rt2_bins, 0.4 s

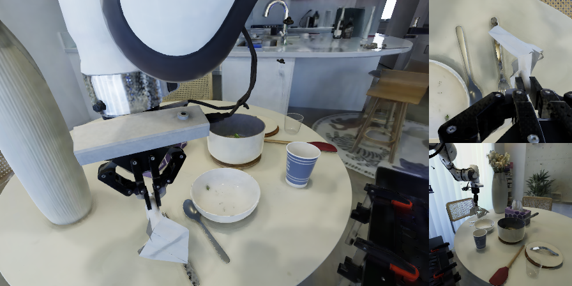R 548 343 167, -3 1 -100, 53 85 -1, 9. Camera 300 504 435, 50 -71 -50, -82 -57 -2

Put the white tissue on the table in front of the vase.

0 158 143 97 128 129 141 255
